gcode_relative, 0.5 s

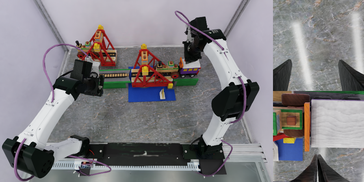R 425 -238 219, 49 3 -87, 5 -100 -1, 0. L 269 234 181, 56 -11 -82, -18 -98 0, 54. Camera -110 4 850, 49 3 -87, 1 -100 -3

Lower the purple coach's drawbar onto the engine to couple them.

T1 G91 G1 X0.8 Y-0.3 Z-10.8 A0.0 B-0.1 C0.0 S0.0
T2 G91 G1 X0.0 Y0.0 Z0.0 A0.0 B0.0 C0.0 S55.1
